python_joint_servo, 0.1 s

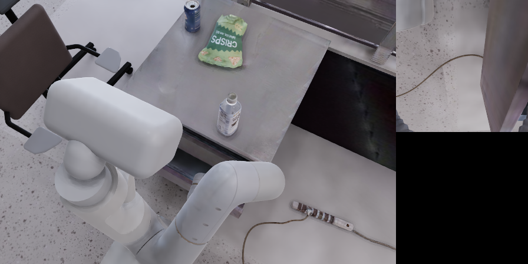R joints -17 35 63 147 -64 47 13, 222 -198 -398, 2 -23 -97, 100 -2 2, 151. Camera -32 -256 970, 37 20 -91, 48 -88 0
arm.servo_j([-0.298, 0.602, 1.101, 2.565, -1.115, 0.826, 0.222])
arm.gripper.move(0.151)

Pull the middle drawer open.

arm.servo_j([-0.364, 0.597, 1.197, 2.624, -1.061, 0.831, 0.222])
arm.gripper.move(0.149)
